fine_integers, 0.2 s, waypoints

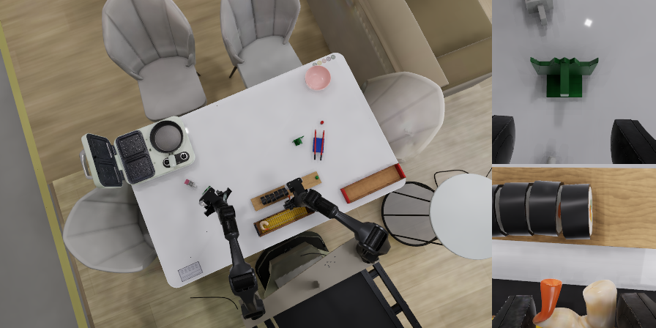R 349 -70 100, 11 16 -98, 2 -99 -16, 43. L 508 258 110, 46 17 -87, 35 -94 0, 48. Camera 401 135 1497, 13 -5 -99, -42 -91 -1
34906,-7003,9997,-29753,-133,-1660,4290,50815,25839,10971,-29071,-5307,-7644,4831

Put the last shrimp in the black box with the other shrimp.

33535,-3360,10441,-28926,218,-1417,3886,50805,25832,10958,-29078,-5316,-7614,4782
